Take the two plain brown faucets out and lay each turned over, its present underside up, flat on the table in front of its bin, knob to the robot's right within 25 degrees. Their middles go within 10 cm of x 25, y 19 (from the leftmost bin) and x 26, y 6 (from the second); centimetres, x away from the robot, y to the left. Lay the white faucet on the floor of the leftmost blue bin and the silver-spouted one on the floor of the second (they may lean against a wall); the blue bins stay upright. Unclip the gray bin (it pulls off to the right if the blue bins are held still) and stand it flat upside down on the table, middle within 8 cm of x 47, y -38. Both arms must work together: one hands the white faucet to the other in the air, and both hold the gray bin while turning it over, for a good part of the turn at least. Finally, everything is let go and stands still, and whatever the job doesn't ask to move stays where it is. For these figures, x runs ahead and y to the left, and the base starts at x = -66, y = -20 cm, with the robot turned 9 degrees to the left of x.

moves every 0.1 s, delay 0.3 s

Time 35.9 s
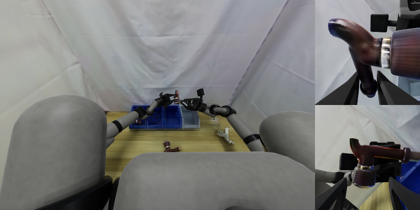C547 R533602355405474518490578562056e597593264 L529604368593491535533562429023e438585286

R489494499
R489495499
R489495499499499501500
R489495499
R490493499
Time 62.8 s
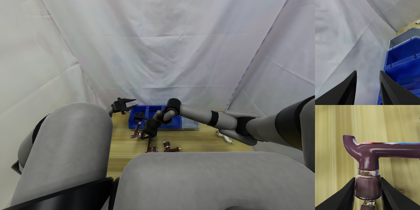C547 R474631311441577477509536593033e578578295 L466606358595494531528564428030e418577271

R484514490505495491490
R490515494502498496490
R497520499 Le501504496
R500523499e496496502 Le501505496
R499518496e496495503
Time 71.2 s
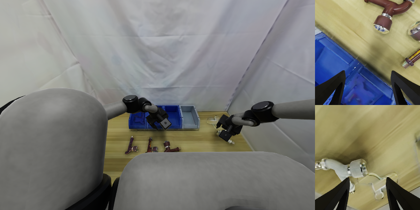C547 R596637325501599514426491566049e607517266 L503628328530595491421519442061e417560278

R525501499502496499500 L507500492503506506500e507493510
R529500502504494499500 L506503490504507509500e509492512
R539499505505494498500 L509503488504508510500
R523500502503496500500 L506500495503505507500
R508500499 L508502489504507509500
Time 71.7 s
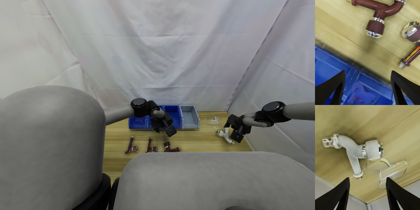C547 R611636327502598522419489558049e608518265 L506630321515599494413510452061e420561282

R497500499 L509506484506509514500e519491520
R497500500 L514506479505511514500e524488524
R496500500 L510501491507510512500
R497499500 L508500496507507510500
R497499500 L503502494502504506500e514487514
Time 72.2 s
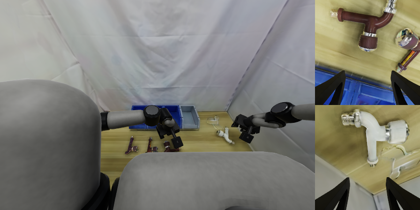C547 R621636328504597525417489554049e609520265 L511633313497600500406497465061e426560288

R497499500 L503502494501504505500e514481514
R498500500 L503499499504504505500
L505501496503504505500
L503502494502504505500e517487512
L502502495502503506500e519482513
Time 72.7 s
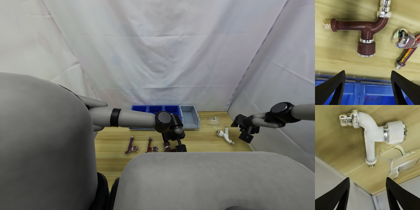C547 R620636328503597526417488554049e609520265 L514634310484598508405487473061e435556296

L503500497502503505500
L504499498502503503500
L499501498501502503500e510489506
L496501499e507489505
L499499502
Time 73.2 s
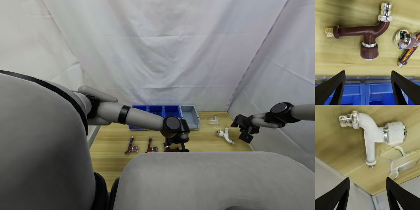C547 R620636328503597526417488554049e609520265 L517635308478597513404481478061e442552300

hold
hold
hold
hold
hold
R497513502500498499487 L496514502499498500500
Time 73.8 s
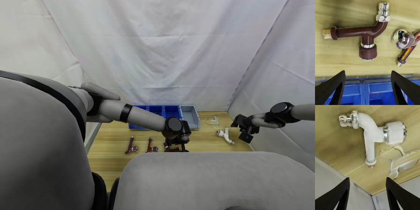C547 R620636328503597526417488554049e609520265 L516635307476596514404479479061e444550302

R495526504500495499487 L494526504499497500500
R494530503499495500493 L492530503498497500500
R499523504 L496523500e507503502
R501518506500499499500 L498518502e508498503
R502515506 L498513502
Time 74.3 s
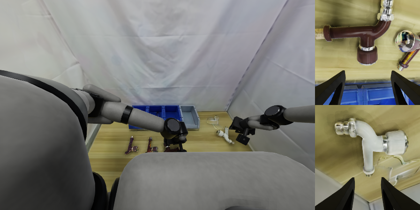C547 R618642328501597524414488550036e608523268 L514641309475596513405478476061e445552302

R502511504 L499508503
R503508504 L499508501
R504507504 L500508499
R504506505 L499508499
R503506504 L499507499
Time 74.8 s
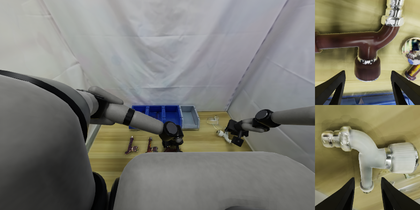C547 R617651329500597523413488549036e607530274 L512649310475596512405479476061e446554302

R503506504 L499507500e504500501
R504506504 L499508499e505500502
R504503504 L500504499
R503501503
R503499502
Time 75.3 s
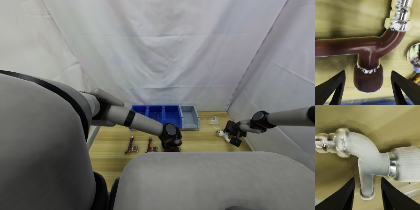C547 R617654330500597523413488549036e607533276 L511654310476596512405479476061e447555302

R504499502
R504499502
R504499502
R503499502
R501499501
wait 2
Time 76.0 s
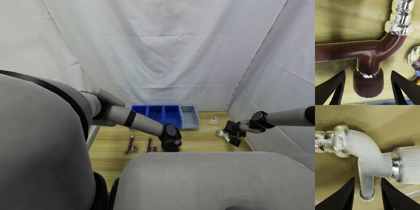C547 R617655331501597524413489549036e607534277 L511654310476596512405479476061e448555302

hold
R500499500500499500464 L500499500500499500460
R500499500500499500464 L500499500500499500460
R500499500500500500475 L500499499500499500460
R501499500500500500475 L500500499500500500462
R501499500500500500475 L500499499500500500462
L500499499500500500462
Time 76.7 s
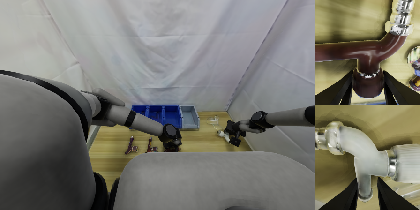C547 R617655331501597524413489548026e607534277 L511654310476596512405479476039e448555302

hold
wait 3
R492477500 L500476501
R483455500 L500453500
R479438506 L500439503
R484436508 L495442507500498501490
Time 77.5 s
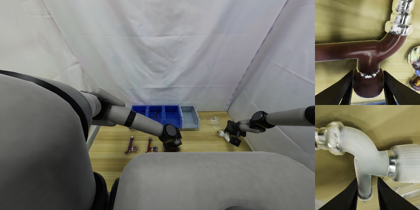C547 R617654331501597524413489548026e607532276 L511653310476596512405479476039e447554302

R478448505497503505490 L493455508495495496490
R473461501491505510490 L493466511492493491490e476472486
R474476502489506513490 L490484514490491489490e476484485
R477487503489506513490 L492493516490491488490
R480492503488507513490 L493500516490490487490
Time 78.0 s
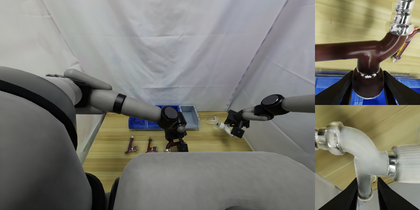C547 R605630332495598520415486550026e607517267 L513628311481598506405484474039e440540300

R473495500486506514490 L492503510488490487490
R474496499487506514490 L494501512488490486490
R475495501487505514490 L494500513489490486490
R475495500487505514490 L494501512489490487490
R475495501487506514490 L494501512488490487490
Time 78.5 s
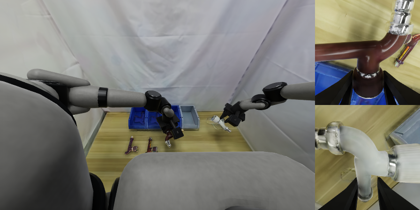C546 R595621330472596502427478564026e608517269 L512623315504599486408499460039e432537291

R474495499487506514490 L495500514488489487490
R476494500488505514490 L494500516489488488490
R475494500488505515490 L493500519490487490490
R475494501487506515490 L492500522490486491490
R475495500487505514490 L491499526492484497490
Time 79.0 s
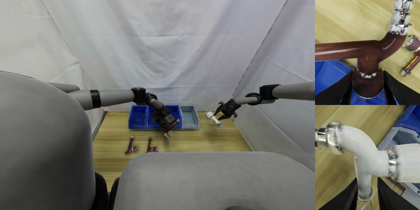C546 R583618331448584486441476577026e606524277 L510623323530591471418509443039e428542288

R475494500488505514490 L490500528494484504490
R476493501488505515490e504518501 L490499527497487511490
R476493500488505515490e504518500 L494496524500490514490
R475495498487506515490 L495494521503493516490
R477496497486506514490 L494497518504495518490
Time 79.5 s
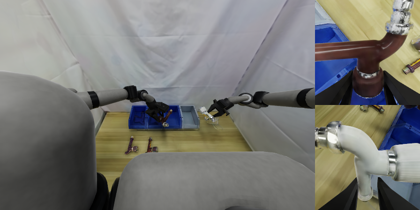C547 R568616336426564478456480588026e603534283 L502626339542586470438503422039e426547291

R476494499487506515490 L495498515503496518490
R475491500488505515490 L496497516503496518490
R475492500487505515490 L495496516504496519490
R474492500487505516490 L496496515504496519490
R476493500489505515490 L497496514503497517490
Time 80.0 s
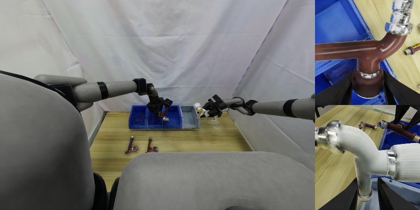C547 R557613337410537477472490595026e604542283 L499625349519596478451490414039e432543297

R479494498491504512490 L497496513503497514490
R483494499492503510490 L497497510503498511490
R490495500496501506490 L499497505501499507490
R492496499497500505490 L499497504501499506490
R491494499496501505490 L497498505501499507490
